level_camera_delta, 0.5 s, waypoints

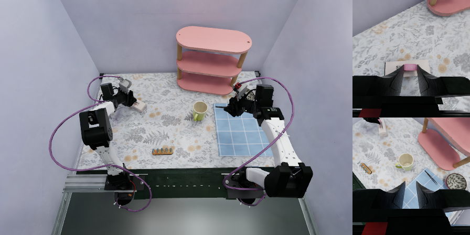R 245 728 495, -63 49 61, 70 2 71, 31. L -279 871 662, 52 46 73, 82 -2 -57, 36. Camera 949, -1 86 51, 100 1 0

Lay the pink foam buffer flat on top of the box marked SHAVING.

R500500500500500500499 L496505503501500501490
